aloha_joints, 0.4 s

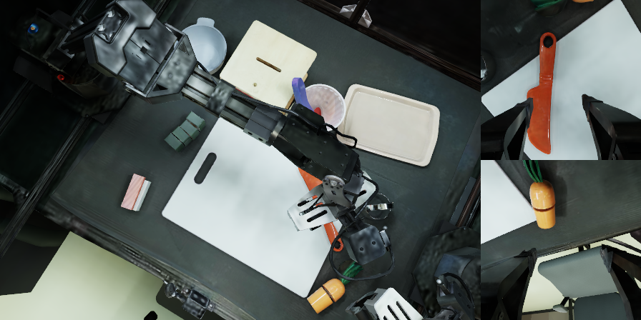R joints 37 -29 46 6 55 151, -176 -274 135, -24 17 -96, -44 -90 -5, 68. L joints 1 43 -39 -14 66 38, -32 -138 85, -23 -30 -93, -83 56 2, 53. Camera -106 11 705, 14 8 -99, 49 -87 0
[0.024, 0.755, -0.673, -0.250, 1.156, 0.660, 0.77, 0.643, -0.500, 0.810, 0.099, 0.963, 2.637, 0.99]

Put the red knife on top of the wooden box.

[0.034, 0.900, -0.930, -0.282, 1.257, 0.739, 0.75, 0.691, -0.444, 0.796, 0.101, 0.971, 2.735, 0.99]
